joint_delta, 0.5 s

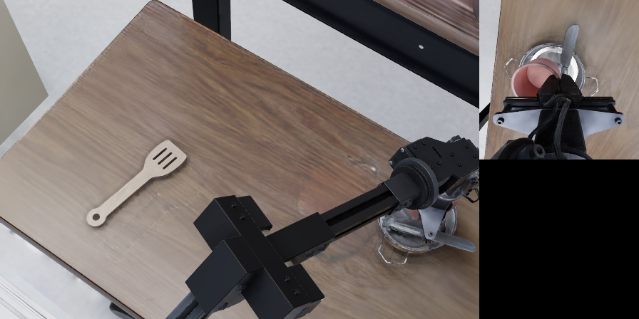R joints -20 42 -22 4 67 -131, 426 -142 76, 7 3 -100, -94 -33 -8, 6. Camera 19 -169 904, 36 27 -90, 60 -80 0

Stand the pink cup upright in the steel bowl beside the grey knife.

R506519484506498496494
